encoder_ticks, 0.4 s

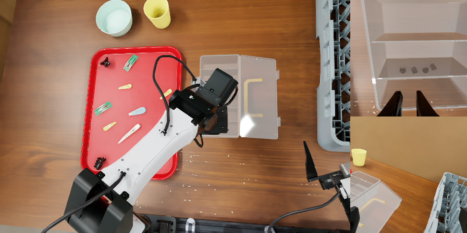R joints -2 2 2 0 -21 -13, 237 -194 206, 94 34 -2, 34 -92 22, 94. L joints -32 102 73 -55 -1 -34, 285 63 88, 8 -5 -100, 2 -100 5, 15. Camera 149 3 869, 19 19 -96, 5 -98 -18
2023,2073,2069,2052,1807,1896,94,1688,3213,2874,1427,2040,1659,15

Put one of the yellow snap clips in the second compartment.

2023,2073,2069,2052,1807,1896,94,1779,3200,2907,1388,2052,1888,16
